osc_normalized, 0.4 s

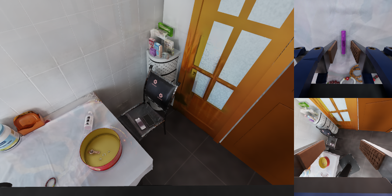R 246 -510 760, 55 0 -84, -54 -76 -36, 75. L 17 612 31, -11 10 -99, 66 75 1, 31. Base. Camera 26 1 1013, 66 1 -75, 0 -100 -1

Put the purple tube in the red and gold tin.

[0.000, 0.000, 0.000, 0.000, 0.000, 0.000, -0.99, 0.011, -0.007, -0.086, 0.000, 0.000, 0.000, 0.19, 0.000, 0.000, 0.000]
